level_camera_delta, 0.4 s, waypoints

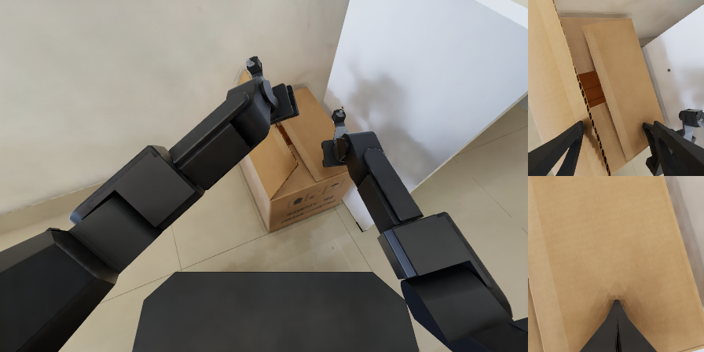R 197 563 392, -6 89 45, 99 0 14, 0. L 38 422 422, 37 75 55, 89 -46 3, 69. Base. Camera 863, 0 87 50, 100 0 0

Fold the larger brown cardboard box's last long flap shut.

R501504497497500500500 L546570513506510505501 B500500500
